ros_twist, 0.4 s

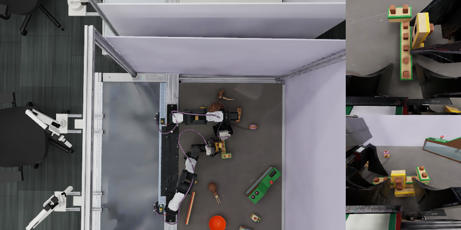R 326 126 59, 99 10 3, 10 -100 -2, 68. L 345 198 20, 12 -84 -52, -99 -13 -2, 67. Camera 56 289 2009, -3 2 -100, 100 1 -3

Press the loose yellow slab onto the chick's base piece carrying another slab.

right_twist: {linear: {x: -0.036, y: -0.042, z: 0.117}, angular: {x: -0.24, y: 0.06, z: -0.06}}
right_gripper: {position: 0.068}
left_twist: {linear: {x: 0.000, y: 0.000, z: 0.000}, angular: {x: 0.00, y: 0.00, z: -0.01}}
left_gripper: {position: 0.068}
